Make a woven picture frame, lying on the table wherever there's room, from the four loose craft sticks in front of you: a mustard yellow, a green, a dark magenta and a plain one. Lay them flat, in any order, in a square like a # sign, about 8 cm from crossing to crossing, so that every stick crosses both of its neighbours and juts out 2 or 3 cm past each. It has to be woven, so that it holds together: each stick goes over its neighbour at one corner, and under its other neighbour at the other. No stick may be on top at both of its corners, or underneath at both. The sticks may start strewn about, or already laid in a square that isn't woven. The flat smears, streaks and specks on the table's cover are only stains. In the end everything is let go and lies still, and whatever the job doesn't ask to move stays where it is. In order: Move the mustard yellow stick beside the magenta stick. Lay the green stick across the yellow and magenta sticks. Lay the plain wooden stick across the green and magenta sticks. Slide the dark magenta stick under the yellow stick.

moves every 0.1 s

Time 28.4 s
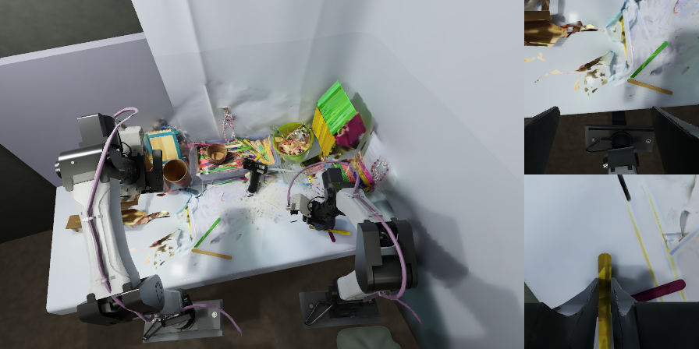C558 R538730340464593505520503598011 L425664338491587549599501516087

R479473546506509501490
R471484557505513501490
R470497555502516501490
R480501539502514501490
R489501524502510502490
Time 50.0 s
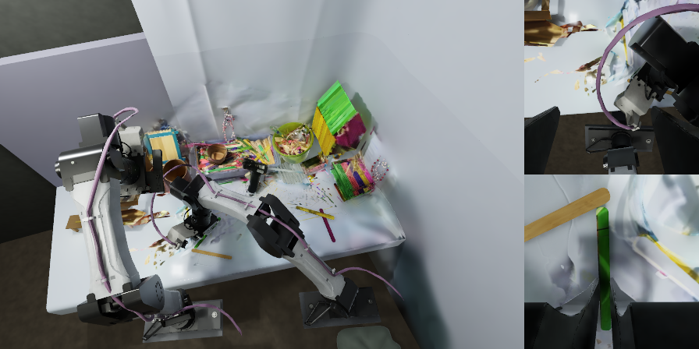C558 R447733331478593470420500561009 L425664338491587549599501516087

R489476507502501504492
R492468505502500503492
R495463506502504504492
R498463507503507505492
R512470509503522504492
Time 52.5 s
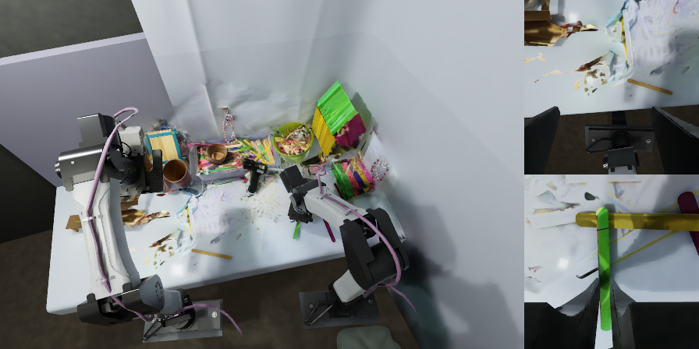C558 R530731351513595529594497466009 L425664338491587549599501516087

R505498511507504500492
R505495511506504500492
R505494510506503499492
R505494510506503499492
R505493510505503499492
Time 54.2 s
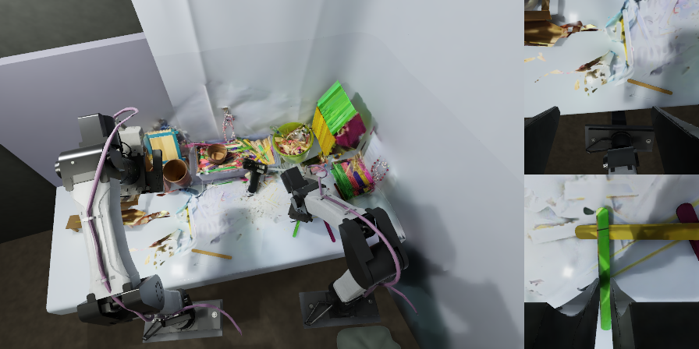C558 R531732353515593533593498464009 L425664338491587549599501516087

R502497502
R501497502
R500497501
R499497501
R499497501
R499497501
R499497501
R499497501
R499498501
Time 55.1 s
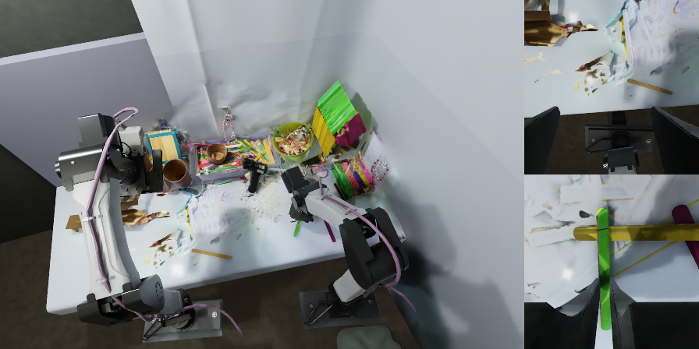C558 R531732354515593533593498463009 L425664338491587549599501516087

R499498501
hold
hold
R499499500500500501532
R499499500500500501532
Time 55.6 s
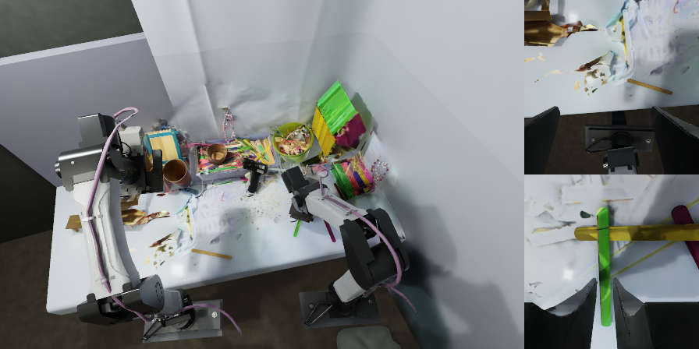C558 R531731354515593534593498463027 L425664338491587549599501516087

R499493500500500501524
R499487500
R498480501
R496473505
R490472508503497502500
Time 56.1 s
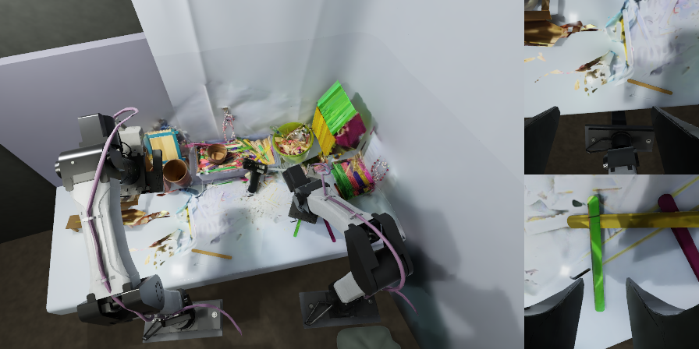C558 R533727352516594531593496463040 L425664338491587549599501516087

R485474506503494502500
R467482498502482502500
R450488490502471502500
R429492481501458502500
R418492477501451502500
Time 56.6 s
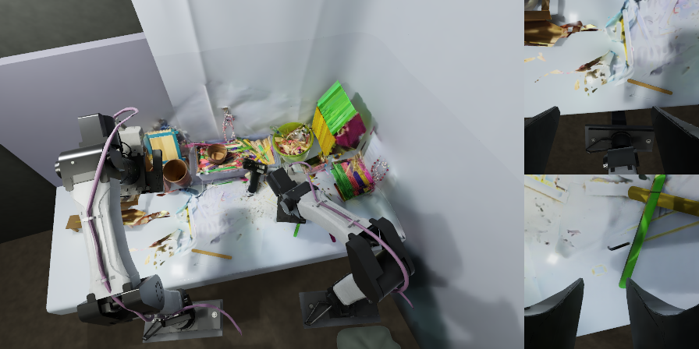C558 R516722347505593536600497493040 L425664338491587549599501516087

R412493474501447502500
R411497471500445501500
R413501468499444499500
R413502466499443498500
R412501465499442499500
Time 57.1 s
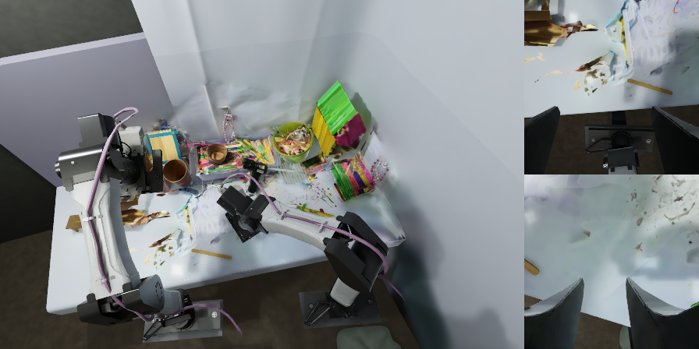C558 R479721335479593532580498560040 L425664338491587549599501516087

R412501464499442499500
R422506466499447499500
R431512467498451499500
R453518474498464498500
R468521481498474499500
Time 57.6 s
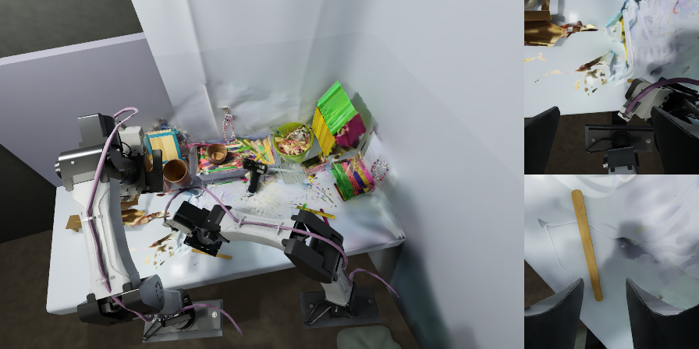C558 R452723322466593515533497594040 L425664338491587549599501516087

R482520487498485500500
R486518492498491501500
R490517492498494500500
R495520491497496498500
R497521490496497497500
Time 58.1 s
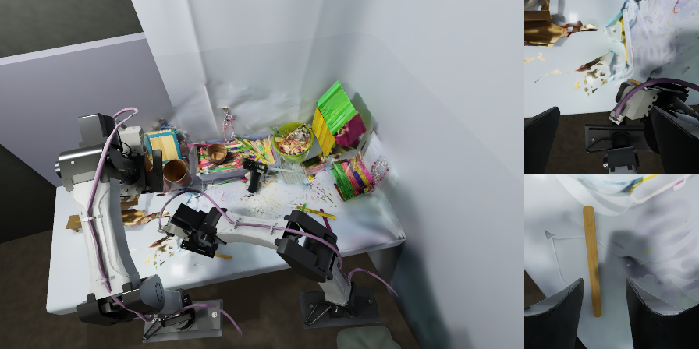C558 R449726322463592514525496597040 L425664338491587549599501516087

R498521489496497497500
R499519489496497497500
R500518489496497497500
R500517489496497497500
R500517489497497497500
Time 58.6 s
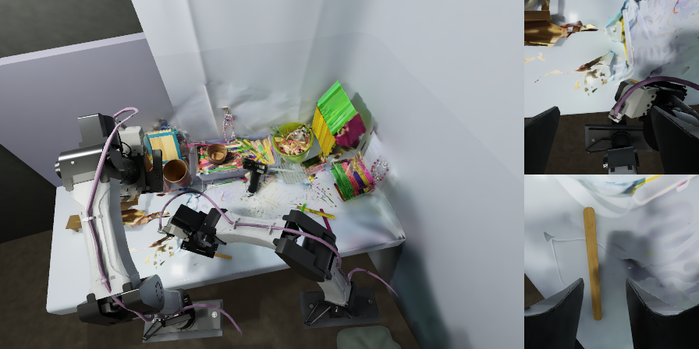C558 R448727322463592513525496597040 L425664338491587549599501516087

R499517489497497497500
R500516489497497497500
R500516490497498497500
R500513494498498499500
R500510497
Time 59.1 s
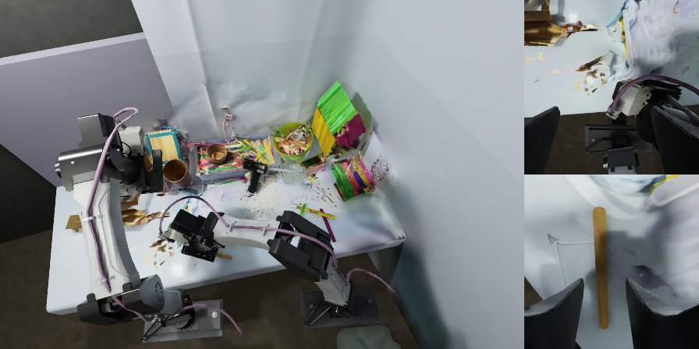C558 R448732320464593510523498597040 L425664338491587549599501516087

R501509498
R501506499
R500504499
R500502500
R500502500
R500502500
R500502500
R500502499
R500502499
R500502500
R500502500
R500502500
R500502500
R500502500
R500502499499501499492
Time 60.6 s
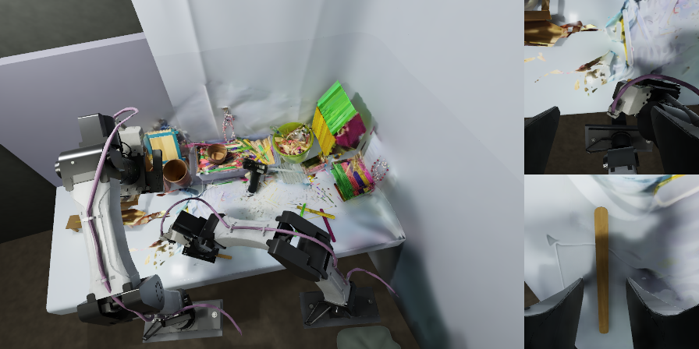C558 R448733319464593510522498598039 L425664338491587549599501516087

R500502498499501499492
R501502499500501499484
R501503499500501499484
R501502499500501499484
R502501498499501498487
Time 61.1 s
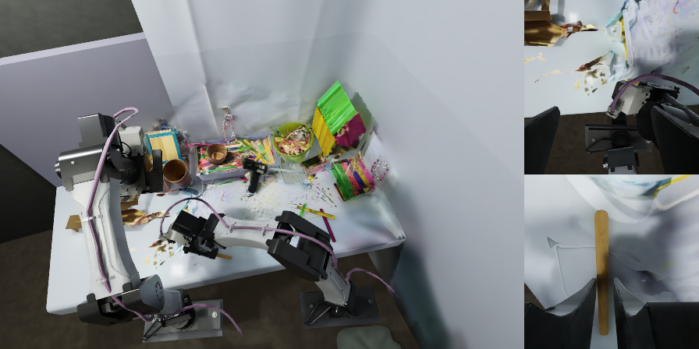C558 R448733320463593510522498598013 L425664338491587549599501516087

R502501498499501498489
R502501498499500499492
R502500498499500499493
R502500497499500499495
R502500497499501499495
R501499498
R496490500500500501492
R490481502501500504492
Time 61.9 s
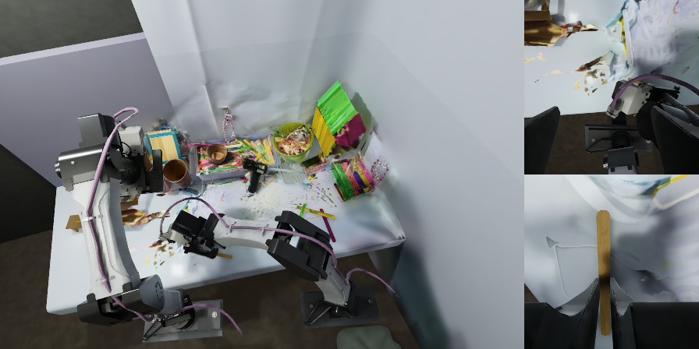C558 R448733319464593510522498598009 L425664338491587549599501516087

R491473502501500503492
R493466502501501503492
R496461504502501504492
R500458505502501505492
R519462510503502506492
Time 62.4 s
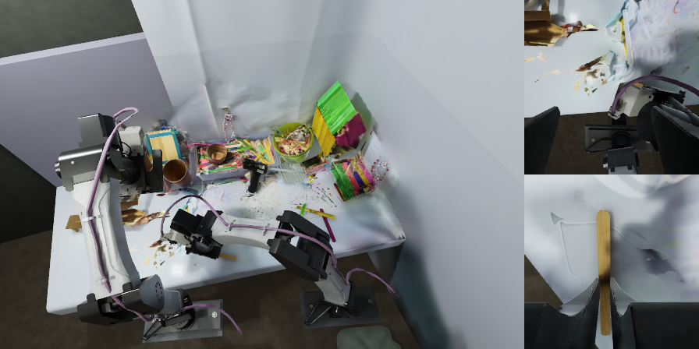C558 R453731317472596506522500598009 L425664338491587549599501516087

R533462517504503508492
R556466523504504509492
R569473529505504508492
R576478529505503507492
R576480527505502506492
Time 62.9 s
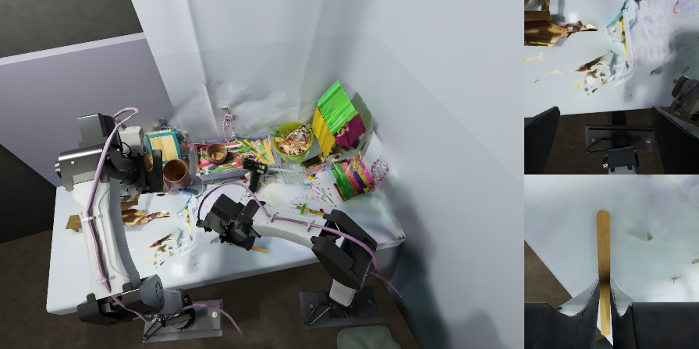C558 R480726324471595507530502595009 L425664338491587549599501516087

R575481526506501507492
R576483525506500506492
R578486524505499505492
R578488524506498504492
R569494522507496504492
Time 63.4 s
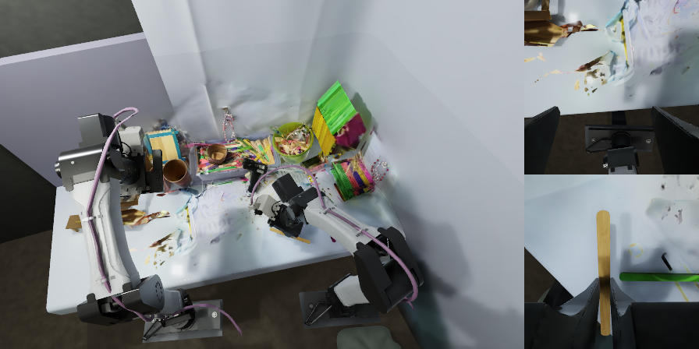C558 R515724334470595509541504591009 L425664338491587549599501516087

R560500519508494504492
R539504513507493504492
R524505509507493503492
R509505507507493503492
R503506506506495502492
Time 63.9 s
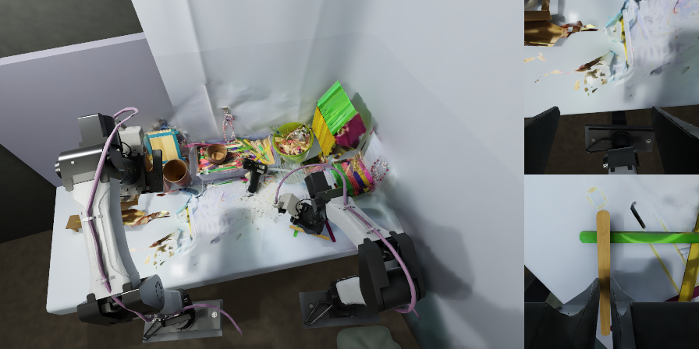C558 R529729337467594511538503593009 L425664338491587549599501516087

R501504504505497501492
R501502504504498501492
R501498505504499501492
R501496505504499501492
R501496505504500501492
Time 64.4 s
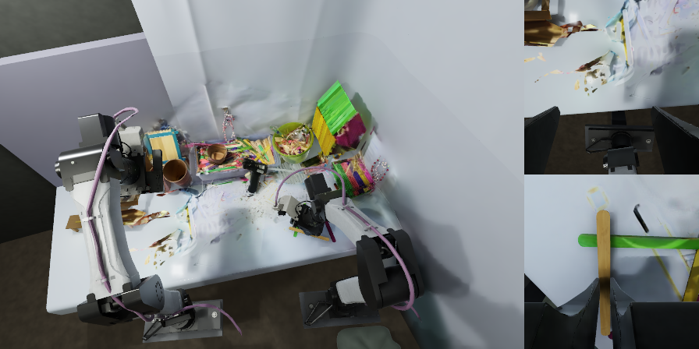C558 R529731337467594510536503593009 L425664338491587549599501516087

R501495505504500501492
R501497505504500501492
R501499504504500501492
R501500503503500501492
R501500502
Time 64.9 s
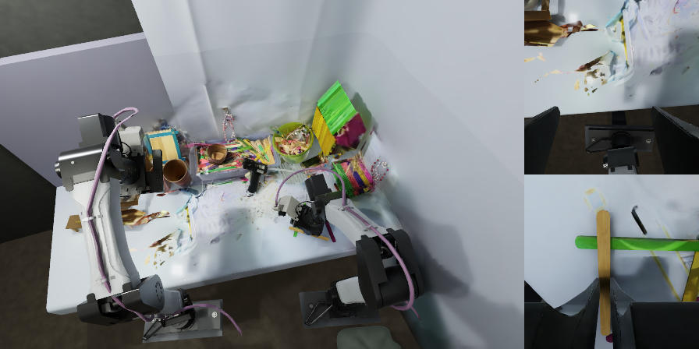C558 R529731337467594511536502593009 L425664338491587549599501516087

R501498503
R501497502
R501497503
R501497502
R501497503
R501497502
R500497502
